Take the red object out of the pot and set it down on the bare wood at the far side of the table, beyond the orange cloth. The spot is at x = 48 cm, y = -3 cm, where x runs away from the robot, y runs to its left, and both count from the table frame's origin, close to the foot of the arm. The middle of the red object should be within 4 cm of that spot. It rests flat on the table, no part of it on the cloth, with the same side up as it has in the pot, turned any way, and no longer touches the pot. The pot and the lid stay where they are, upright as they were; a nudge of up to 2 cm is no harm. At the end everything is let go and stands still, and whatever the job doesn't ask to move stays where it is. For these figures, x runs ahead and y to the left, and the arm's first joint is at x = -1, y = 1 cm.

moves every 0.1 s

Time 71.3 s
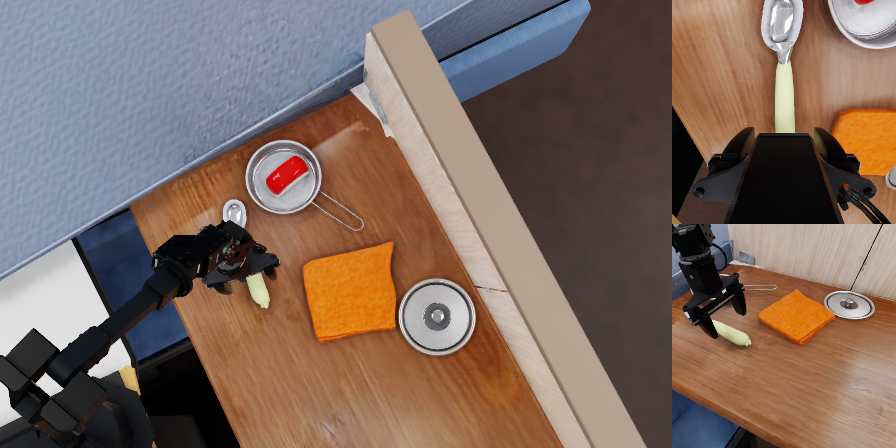C579 R469830293516598490405512471056

R501495505502507500492
R501488512505513500492
R503485522508521501500
R505482531510528501500
R506486537511531501500
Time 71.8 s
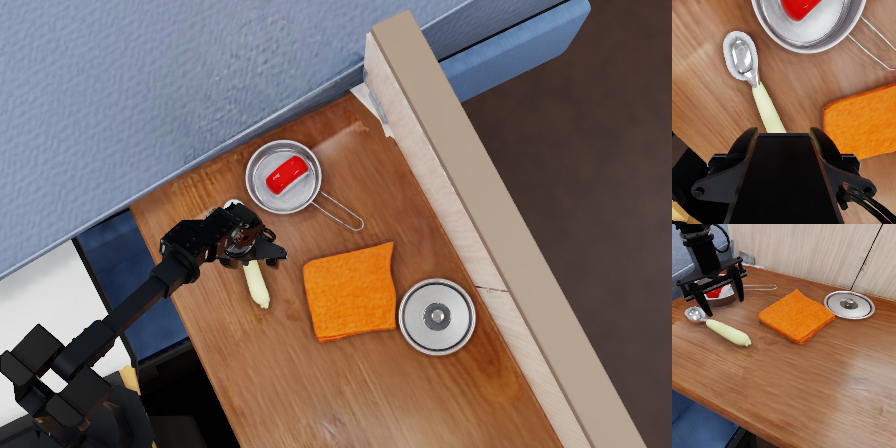C579 R472824300514599494402514510049

R507490541512533501500
R506495542511533502500
R504497543511532502500
R502499538510527502500
R501499533509522502500
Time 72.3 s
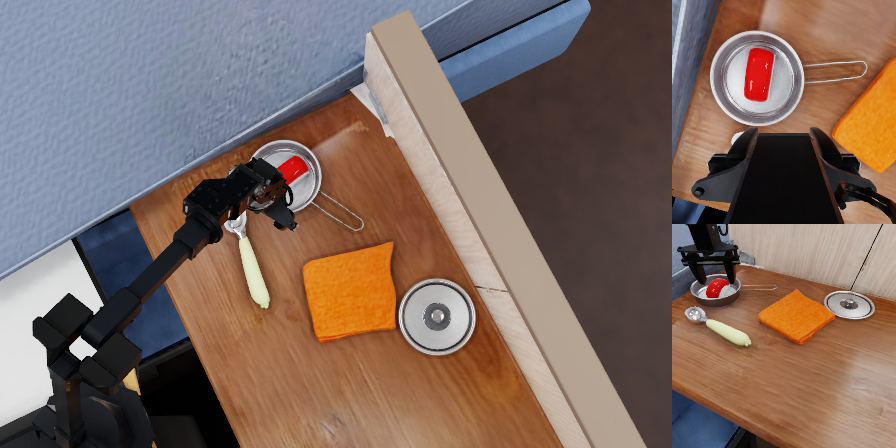C579 R476823316513599503423508563049

R500499525507516502500
R499498520505510501500
R497498513503504501500
R496497508
R495496505
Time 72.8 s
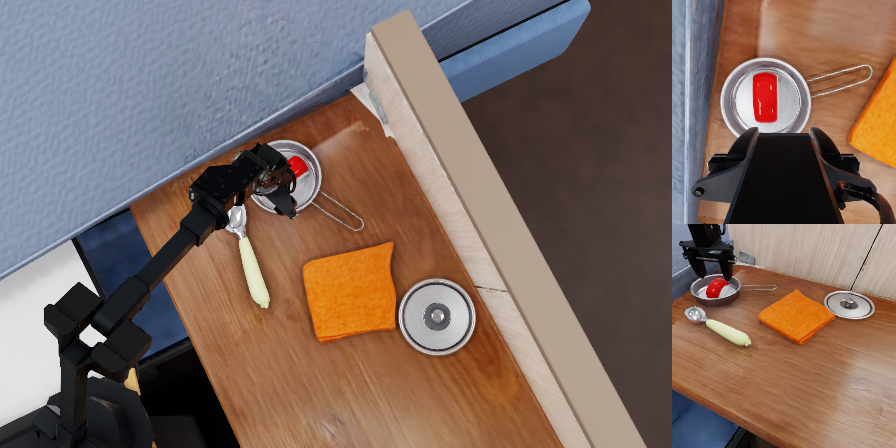C579 R477824322513599507436503577049

R496496506
R496496506
R496496505
R496497504
R498498503
R499498501
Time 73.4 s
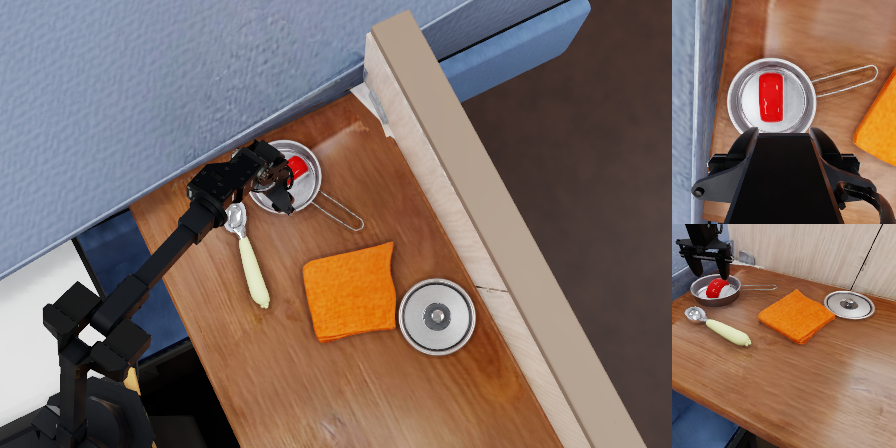C579 R476823323512599508436502577049

hold
hold
R505503511
R510506521
R508519520
R505532514
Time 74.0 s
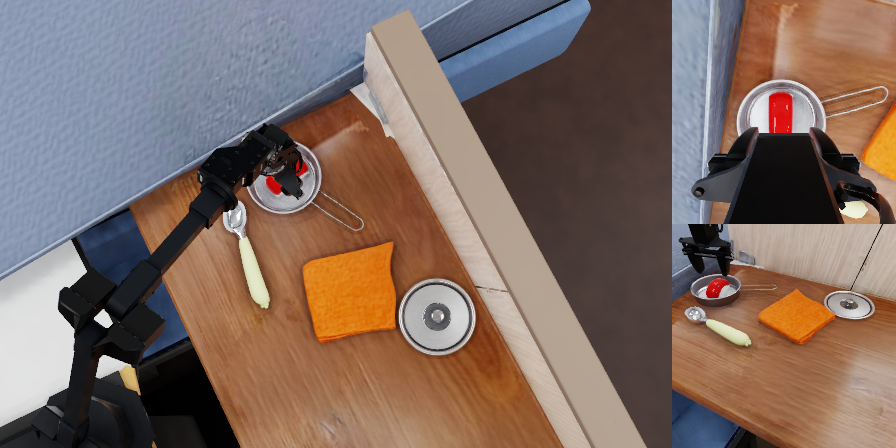C579 R479825329512599509435501576049

R503530506
R502525503
R501517500
R500514499
R499510499499501500460
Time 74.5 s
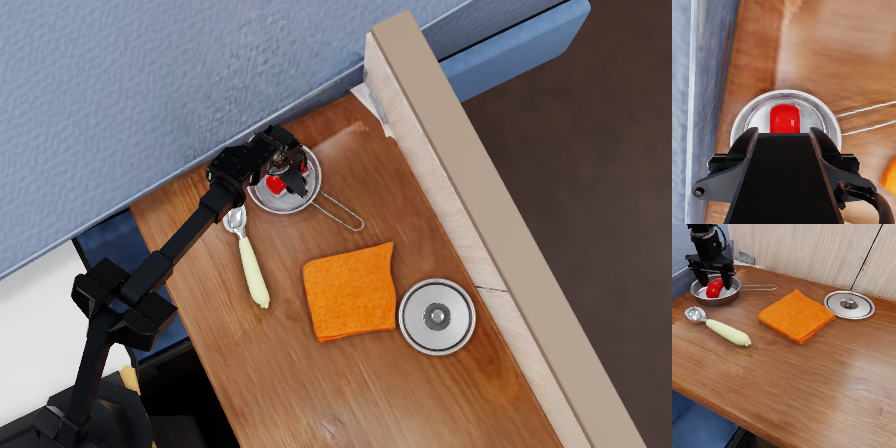C579 R480834332512599509436501576041

R499506499499501500460
R500504499500500500466
R500503499500499500471
R500504499500500500471
R500504498499500500471
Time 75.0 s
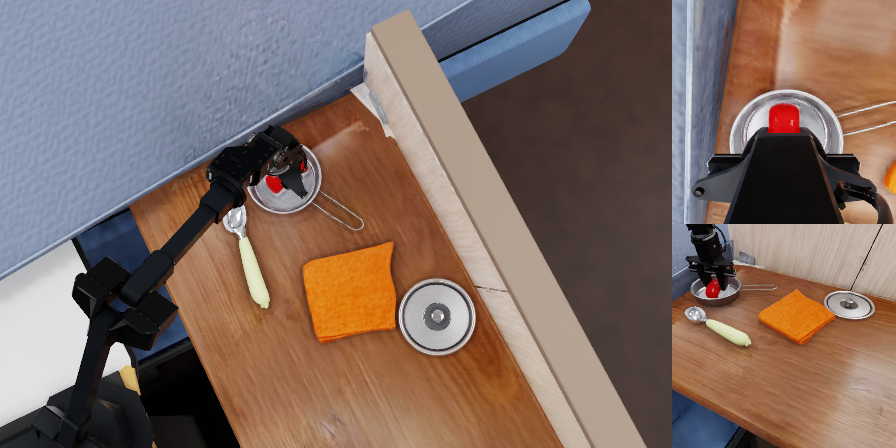C579 R480835332512599509436501577029

R500502499
R500502499
hold
R500502499
hold
R500493499
R500485499
R500476499
R501467500
R505470498
R509471499503500498490
R507480499
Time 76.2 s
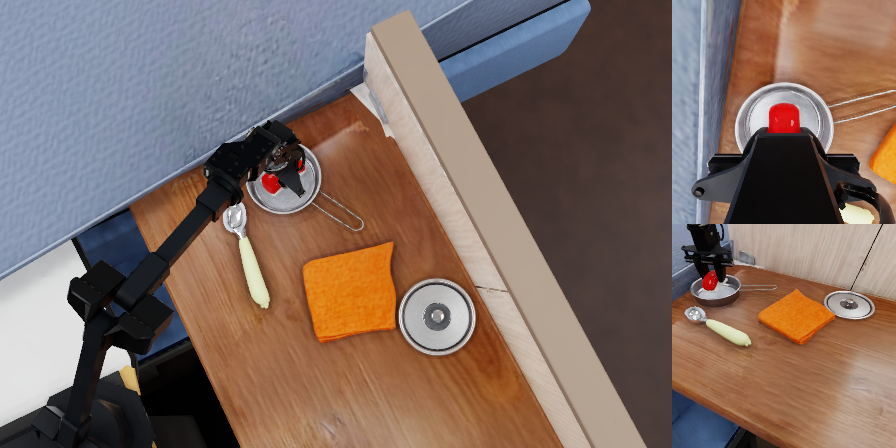C579 R479829331510599506435502576029

R504487500
R504490500
R503489501
R503489501
R503492500
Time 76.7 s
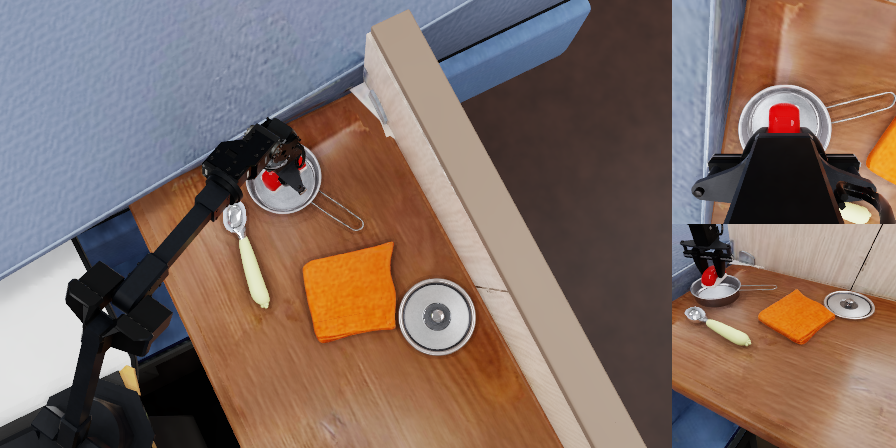C579 R480827331511599507435502576029

R502495500
R501498499
hold
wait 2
R509500494500502500490
R519499489500503500490
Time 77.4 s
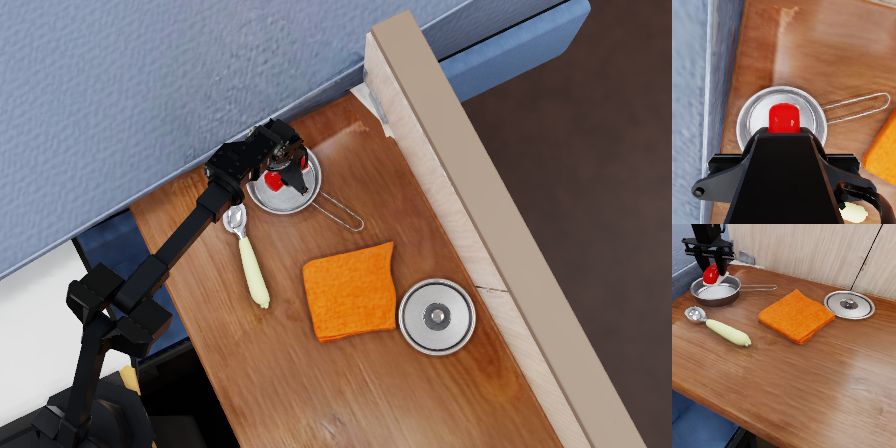C579 R481826331511599507435502576029

R534498480500505500490
R543500473500507500490
R551502467499508500490
R555504465499507501490
R556508464499507501490
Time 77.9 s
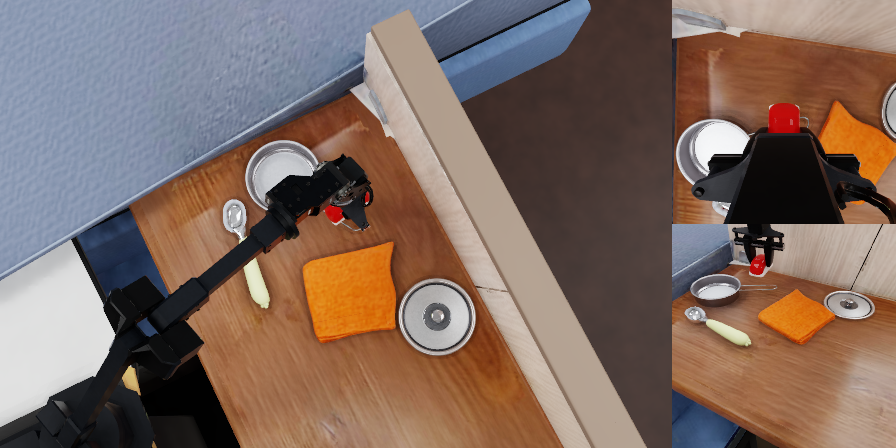C579 R501821319513599508442501581029

R556511463499507501490
R551516465499505501490
R546521468499505501490
R532527476500503501490
R519532483
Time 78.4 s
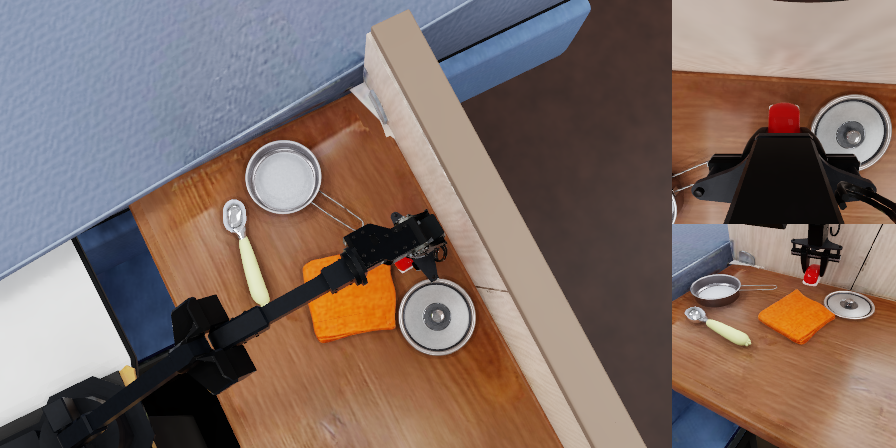C579 R525828302513599506448502585029

R509528490
R503524497
R501518498
R499516498
R501512496
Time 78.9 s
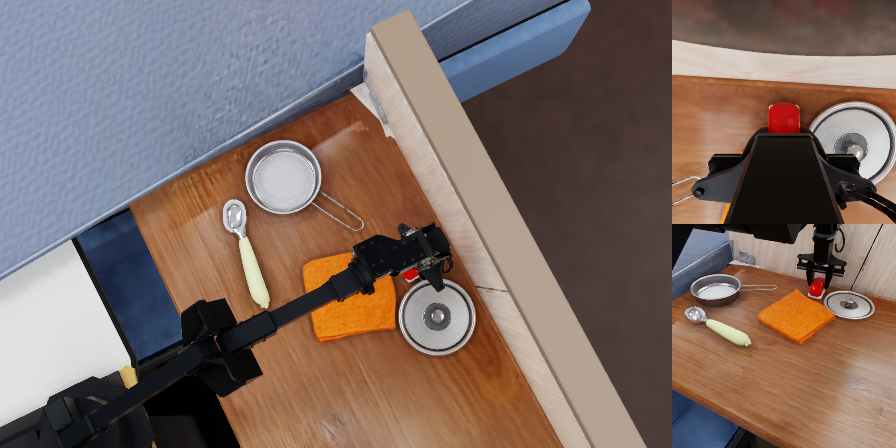C579 R528834301514599507448501585029

R502508494
R502507494
R503506493
R502506494
R503506493
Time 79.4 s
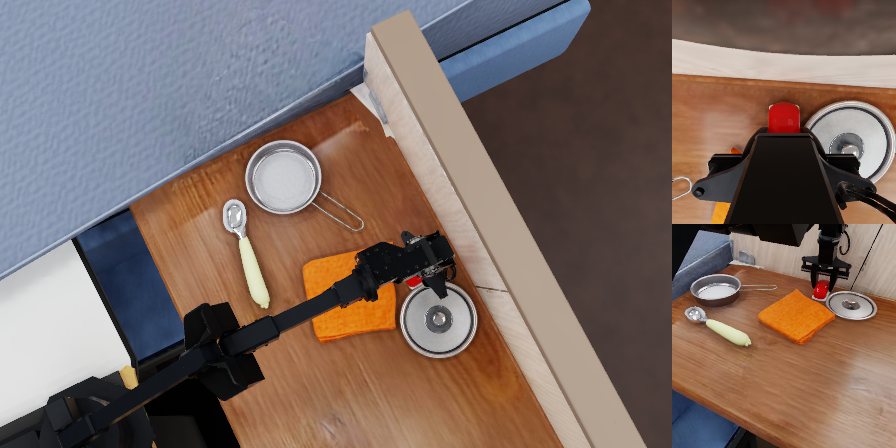C579 R529835298514599507448501585029

R502506495
R501506497
R499506499
R500506499
R500506500
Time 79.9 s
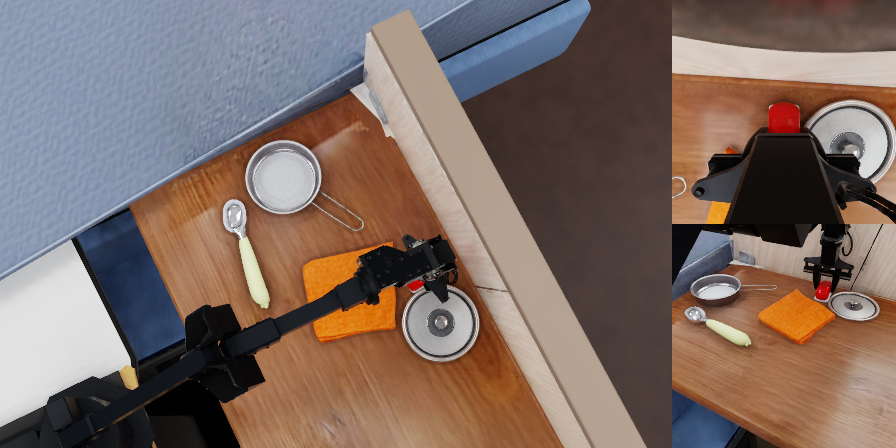C579 R529835297513599507448501585029

R500506499
R500505499
R499504500
R500503500
R500503500
hold
R499502500
hold
hold
R499502499
R500501500
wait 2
R501501498500501501490
R502501496
R502501495
R502502494499502501490
R502497495500502500490
R502494496501501499490
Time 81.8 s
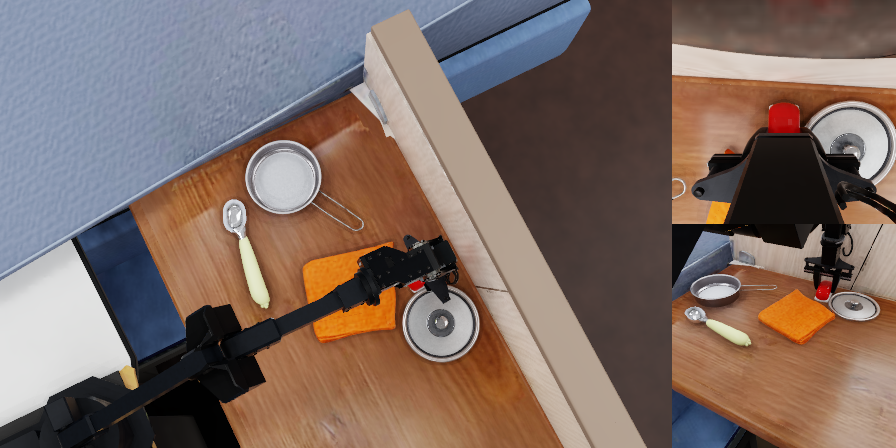C579 R529835297514599507448501585029

R500493496
R497494494
R497495494
R498497494
R498500496499501501490
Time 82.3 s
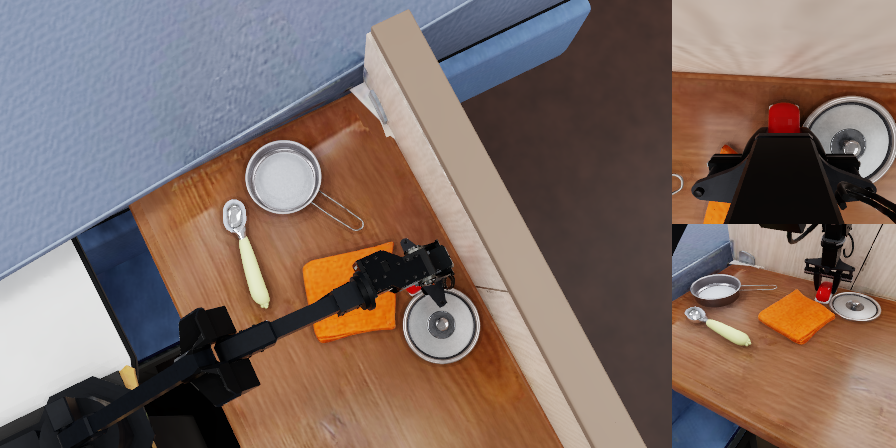C579 R529835296515599508449501586029

R498503496
R499502497
R499501497
R499502497
R499501497
R499501497
R499501497
R499501497
R499501498
R499501498
hold
R500501498
R501500497
R501500497499501501490
R502500497
R501500497
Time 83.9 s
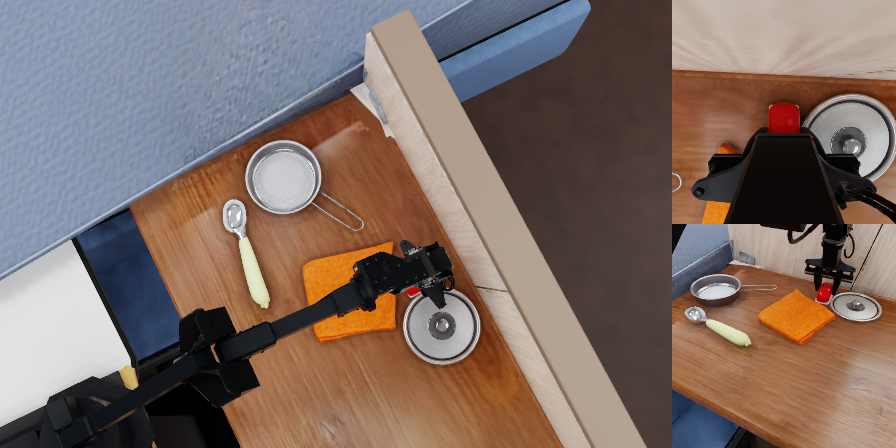C579 R528835295514599508449501586029

R501500498
R502500498
R502500498
R502500498
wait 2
R501500498
R502500498
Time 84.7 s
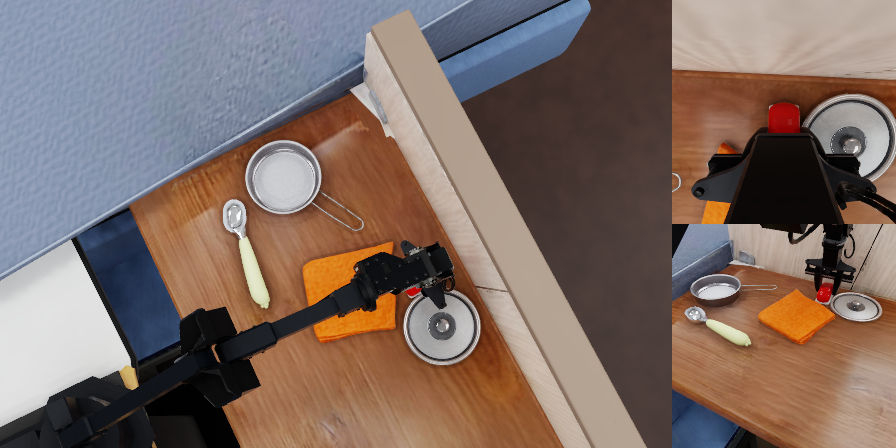C579 R528835295514599507449501586029

R502500498
R502500498
R501500498
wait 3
R500499501501504500490
R499498503502507500490
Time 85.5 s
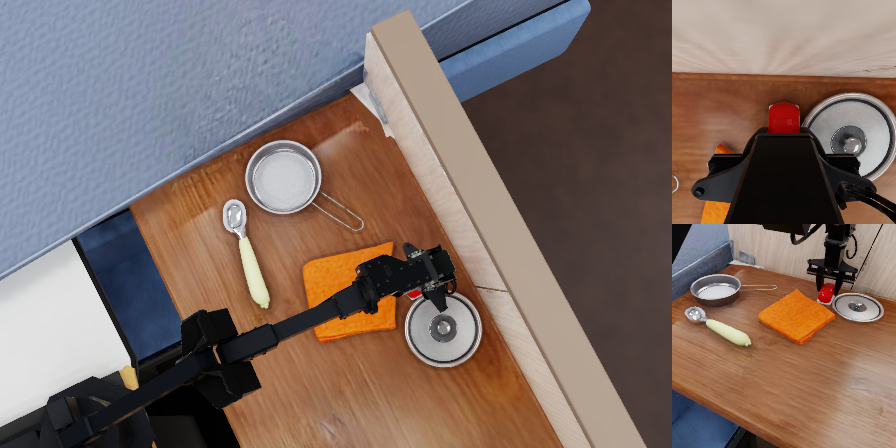C579 R529835294514599507452500588029

R499499503502508500490
R498499503501508501490
R498498504501504500490
R498499505
R497498505
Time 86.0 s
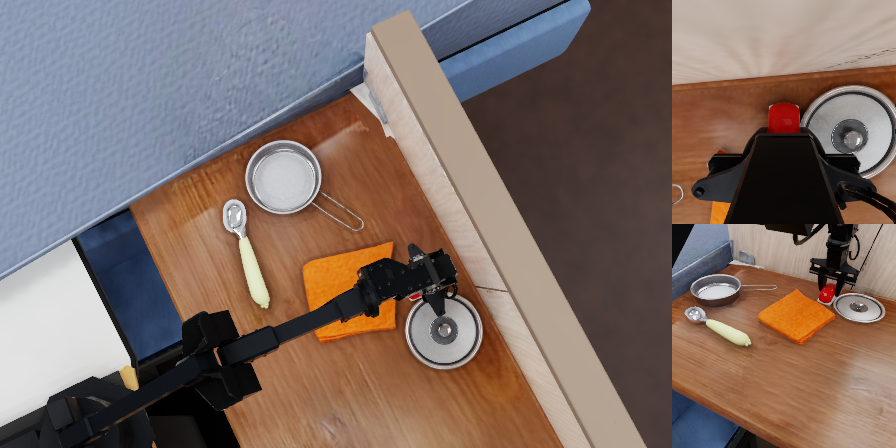C579 R529835293514599508461498592029

R497499505
R498499505
R497499505
R498498504
R498499503
R498499504
R498499503
